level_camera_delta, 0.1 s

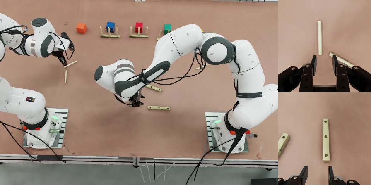R 32 1096 435, 58 82 -5, -11 2 -99, 39. L -447 1096 686, 0 100 0, 56 0 -83, 35. Camera 1169, 1 91 40, 100 -2 0

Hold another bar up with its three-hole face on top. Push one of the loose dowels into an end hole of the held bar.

R511501488497497497501 L500500500500500500501
